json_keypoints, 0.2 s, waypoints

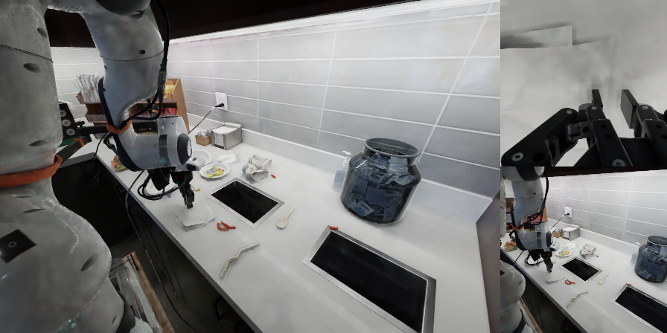R 319 312 21, -1 0 -100, 16 99 -1, 26. Camera 97 -288 515, 59 64 -49, 72 -69 -2
{"arm": {"points": [320.0, 312.8, 140.5, 315.0, 289.8, 20.7, 322.3, 334.9, 20.4]}}

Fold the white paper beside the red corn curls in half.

{"arm": {"points": [318.9, 309.0, 139.7, 314.3, 285.5, 19.8, 321.9, 331.5, 19.6]}}
